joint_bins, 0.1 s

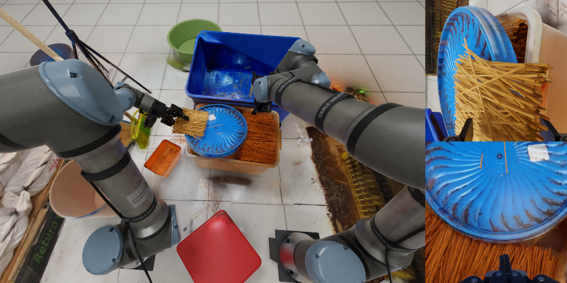R joints -71 -113 -100 -61 113 -86, 559 -147 351, -17 35 -92, 96 25 -8, 0. L joints -67 -119 -108 -81 46 -139, 526 184 294, -12 -82 -57, -3 57 -82, 74. Camera 71 -3 1015, 44 5 -89, 6 -100 -3

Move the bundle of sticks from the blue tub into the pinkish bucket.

128 128 128 128 128 128 0 128 128 128 128 128 128 213
